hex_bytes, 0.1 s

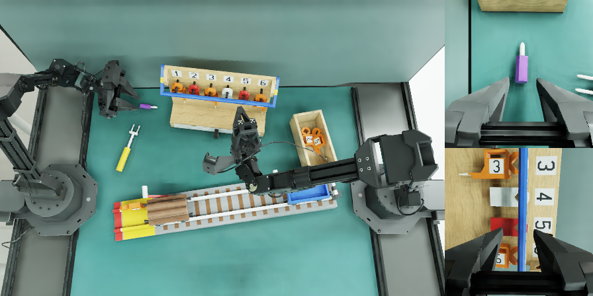R 54 846 390, -20 13 97, 1 -99 13, 34. L -258 1004 502, 74 67 -6, -8 0 -100, 30. Camera 1035, 1 94 33, 100 -1 0

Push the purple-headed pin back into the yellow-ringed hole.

80080080080080080081C7FB7F882B7F680481B8B2
